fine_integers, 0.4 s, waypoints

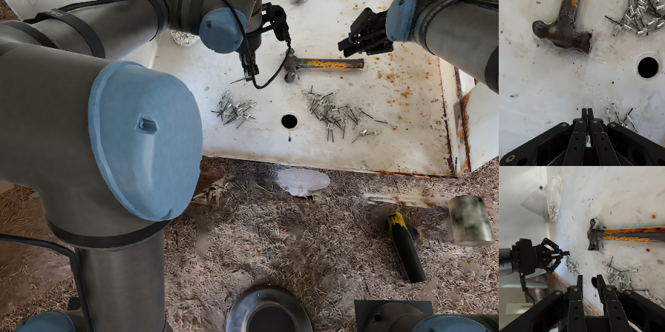R 627 -223 152, 0 74 -67, 0 -67 -74, 25. L 624 6 54, -4 -6 -100, -96 -27 6, 4. Camera 76 -5 750, 38 1 -92, 1 -100 -1
62718,-22343,15216,-23042,48,39,2469,62377,614,5450,24501,-18481,-5,389

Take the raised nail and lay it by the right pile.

62716,-22341,15203,-23028,45,52,2464,63698,-4798,7736,25234,-12413,4,0
